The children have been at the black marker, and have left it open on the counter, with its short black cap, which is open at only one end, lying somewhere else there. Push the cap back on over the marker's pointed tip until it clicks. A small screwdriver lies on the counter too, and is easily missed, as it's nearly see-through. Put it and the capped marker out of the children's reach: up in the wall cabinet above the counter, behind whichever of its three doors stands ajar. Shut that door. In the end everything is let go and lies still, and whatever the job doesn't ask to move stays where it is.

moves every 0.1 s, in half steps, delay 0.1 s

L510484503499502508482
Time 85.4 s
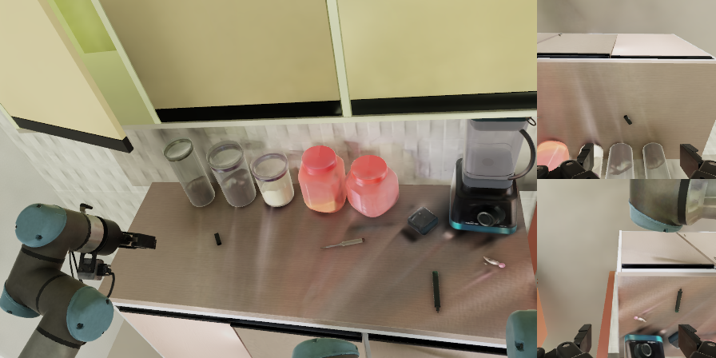C545 R582705331508589546402498521087 L375702408509588547402499521087

L523466505496504515482
L541440509494506529465
L556418513493508537465
L567402516492508545460
L573392519492510551466
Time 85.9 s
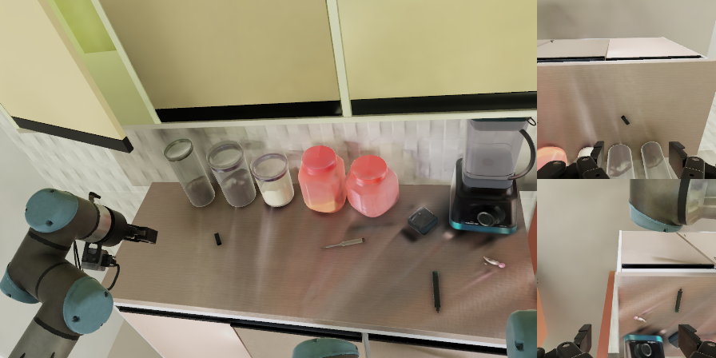C545 R582705331508589546402498521087 L379697408503589545403492523069

L575386523493510553460
L576384525495512555465
L576382529497512555460
L574382531499512555463
L573382535499512557472
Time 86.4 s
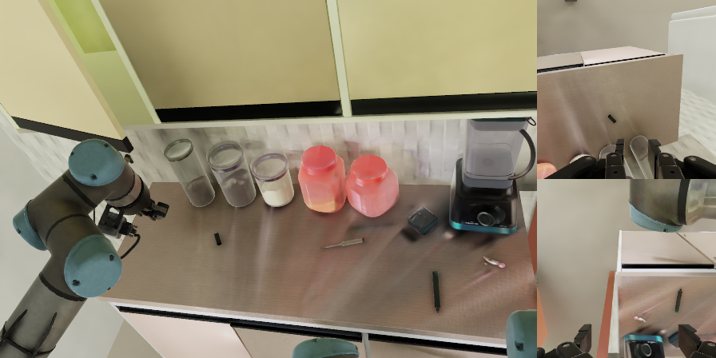C545 R582705331508589546402498521087 L390679412479589541411465529024

L571382539501512556481
L566382546503512556488
L563382551505512556500
L552382560505512556500
L545382567507512554500
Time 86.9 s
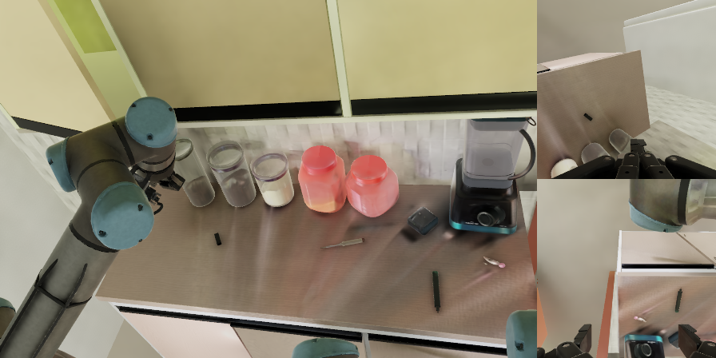C545 R582705331508589546402498521087 L400661418457579543427441534000

L527382573509512553500
L516384577511512553500
L501392572510510551500
L492400567510510547500
L490428550508508533500
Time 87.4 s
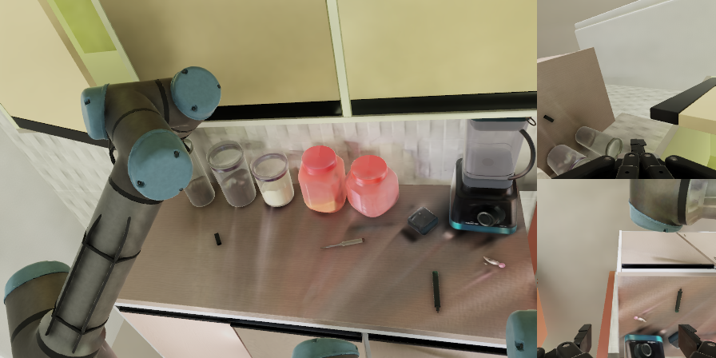C545 R582705331508589546402498521087 L404645428441564549446423534000

L492454533505504522500
L494474519503502512500
L497488510501500506500
L499494504
hold
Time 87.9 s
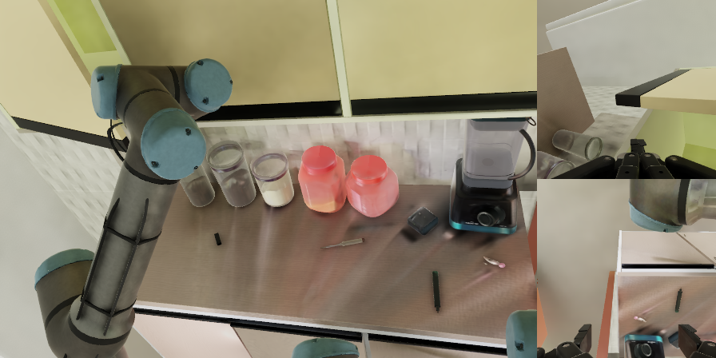C545 R582705331508589546402498521087 L403636434434553553458415533000

hold
hold
hold
hold
hold
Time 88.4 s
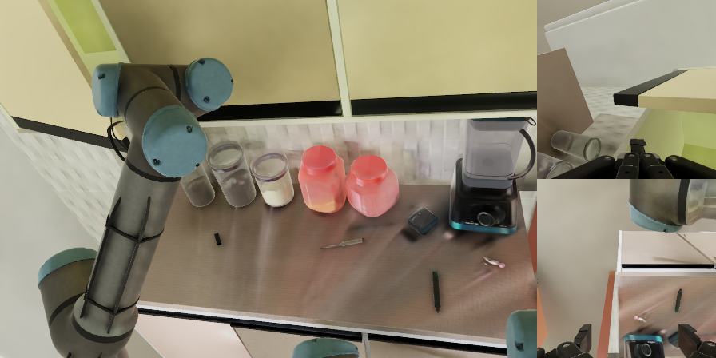C545 R582705331508589546402498521087 L403636434433553553459415533000

R501504510498500500460 L489502505
R503506520494500501460 L479502511
R504510530492500501460 L468500516
R505512538490500501490 L460500519
R506514544490500501473 L456498520
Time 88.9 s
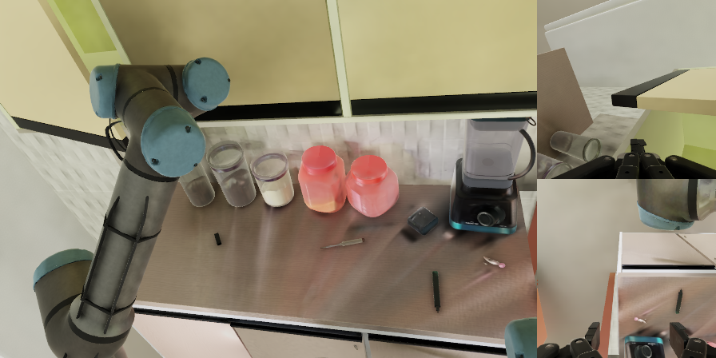C545 R583706332508589544402499520066 L401636435433553552459415533000

R506514546490500501488 L456498522
R506514546490500501500 L454498522
R506514546490500503500 L454500522
R505512536492500503500 L464500517
R502516534492500503500 L470500502
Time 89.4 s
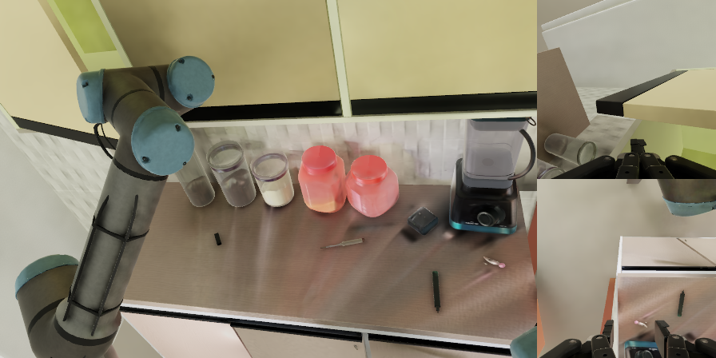C545 R583707339507592539402499520046 L395636439433553552459415533000

R498520534492500501500 L476500485
R494524535490500501500 L478498472
R493526537490500501500 L478498467
R491528539488500502500 L479500460500498498500
R491528539488498502500 L479500460
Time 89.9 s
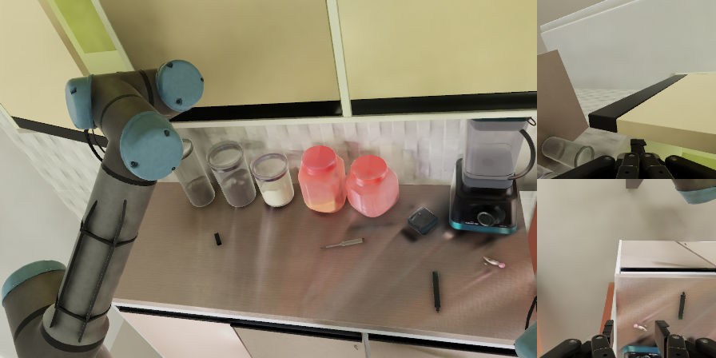C545 R583710343507593536402499520046 L391636437433553552459415533000

R489528540488498502500 L481500458
R489528540488498502500 L481500458
R492524531492500501500 L484500466
R492524531492500501500 L484500466498498498500
R490526532492500501500 L482500466
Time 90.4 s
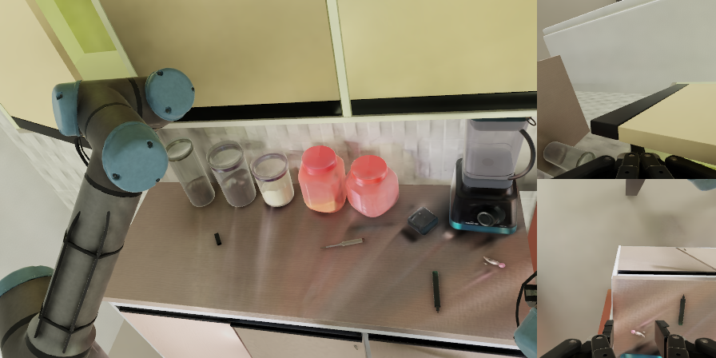C545 R582714350506595530402500520046 L388636431433554552457416533000

R488528534490500503500 L481500464498496498500
R486530536490500503500 L479500462
R486530536488500503500 L479500460498496498500
R486530536488500502500 L477500461
R487528538488500502500 L477500461498496498500
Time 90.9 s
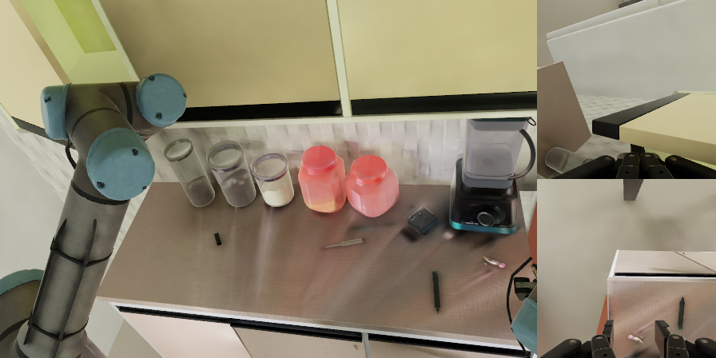C545 R580718354504597525402499520046 L385636426433555550456416533000

R487528538490500501500 L477500461498496496500
R490522530492500501500 L482500468
R490522530492500501500 L482500468
R490524530492500501500 L480500468500496498500
R488526532490500501500 L478500467
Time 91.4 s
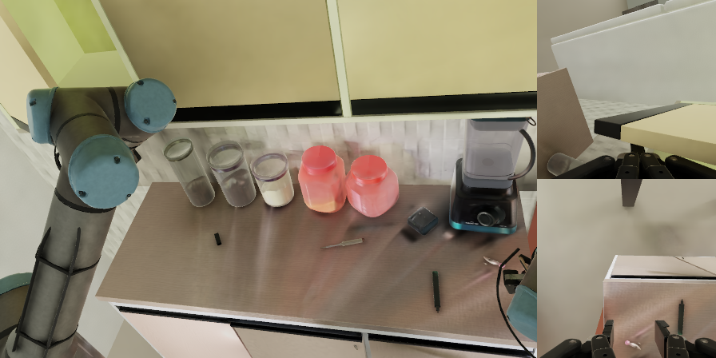C545 R578722359503598520402499520046 L382636421433556548454417533000

R486528534490498501500 L475500465498496498500
R484530534490498501500 L473500463
R484530536490498501500 L473500463498496498500
R484530536490500501500 L473500461498496496500
R484530536488500502500 L473500461
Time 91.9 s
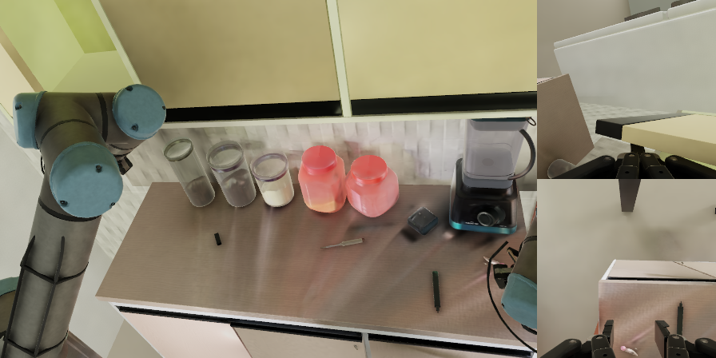C545 R576727364502599515402500519046 L378636416432557546453418532000

R487522528490500501500 L478500471
R487524528490500501500 L476500471498496498500
R487524528492500501500 L474500473
R486526530490500501500 L470500472498496498500
R486528532490500501500 L468500472
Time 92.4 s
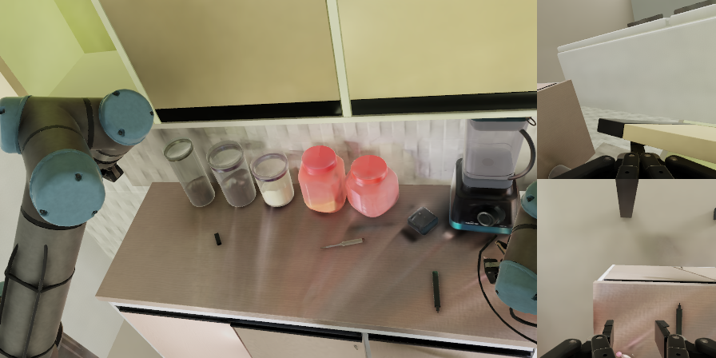C545 R574730368502599510402500519046 L375636411432558544451419532000

R484530534490500501500 L468500470500496498500
R484530534490500501500 L466500470499496496500
R484530536490500501500 L466500470
R484530536490498501500 L466500470498496496500
R487524528492498501500 L473500475
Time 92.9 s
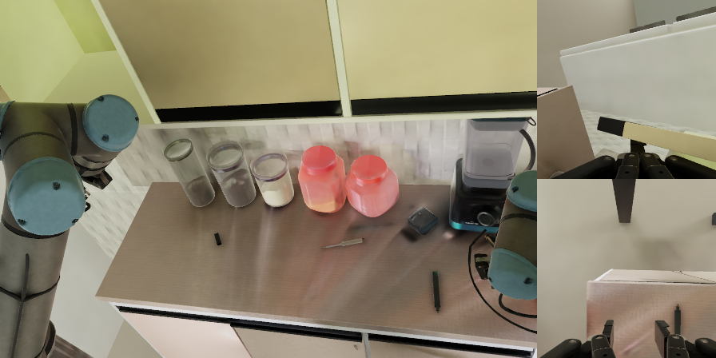C545 R571735374501600505402500519046 L369636407432560542449420531000

R487524528492498501500 L473500477
R485524528492500501500 L469500480498496498500
R484526530490500501500 L465500478
R484528532490500501500 L461500479498496498500
R482530533488500502500 L459502479498496498500
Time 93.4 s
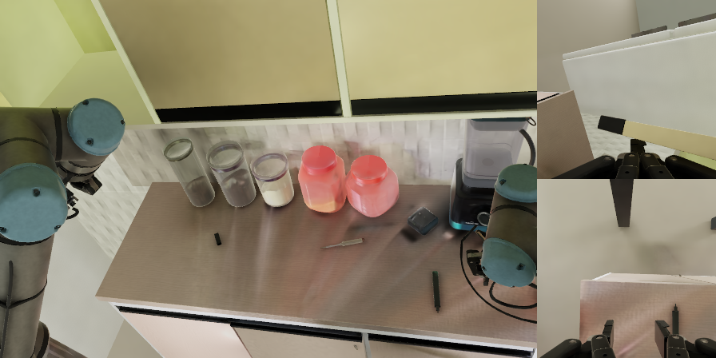C545 R569739378500600500402500519046 L365636403432561541448421531000

R482532533488500502500 L459502479498496498500
R482532535488500502500 L459502479498496498500
R482532535490500501500 L459500479499496496500
R487526528492500501500 L467500482
R487526526492500501500 L466500484500496498500
